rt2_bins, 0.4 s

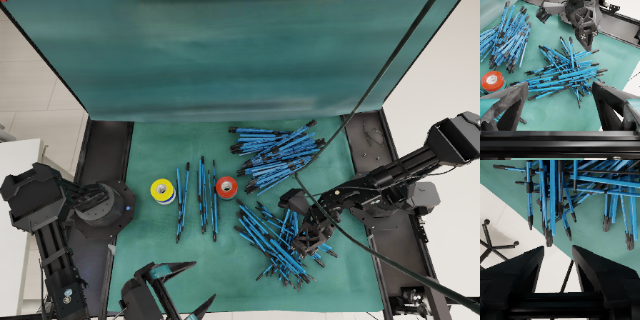R -178 -178 154, -37 12 -92, 57 -76 -33, 26. L -258 96 365, 49 -76 -43, -84 -54 1, 70. Camera -287 19 980, 43 -2 -90, -4 -100 0

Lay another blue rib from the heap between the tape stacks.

0 113 135 104 129 130 127 160 128 128 128 128 128 128 0
